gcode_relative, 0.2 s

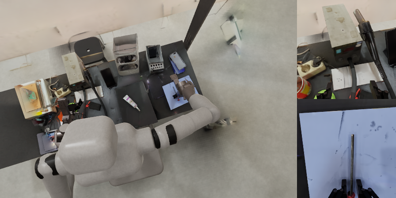R 259 -467 19, 0 0 -100, 11 -99 0, 18. L 362 238 223, 81 -11 -58, -14 -99 -1, 70. Camera 1 -172 1449, 20 -5 -98, -25 -97 0

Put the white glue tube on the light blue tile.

T1 G91 G1 X0.6 Y0.1 Z2.1 A0.0 B0.0 C0.0 S17.9
